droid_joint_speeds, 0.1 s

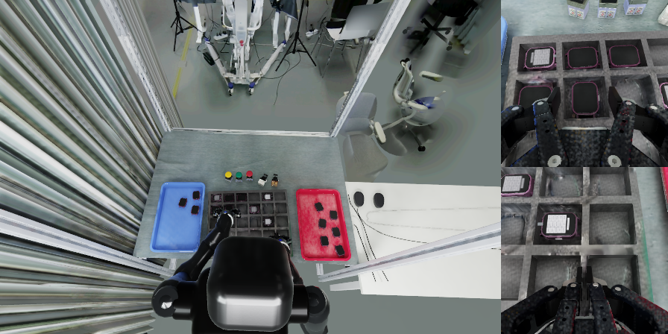R joints 15 -7 25 -118 88 23 63, 294 -153 41, 57 4 -82, 6 -100 0, 7. L joints -12 4 -35 -95 -84 37 -62, 420 102 63, 64 1 -77, 2 -100 0, 63. Camera 11 -18 1283, 48 1 -88, 4 -100 1

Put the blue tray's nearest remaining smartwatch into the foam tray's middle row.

[0.00, 0.00, 0.00, 0.00, 0.00, 0.00, 0.00, 1.00, 0.07, 1.21, 0.46, -0.34, 1.31, -1.52, 0.29, 0.27]
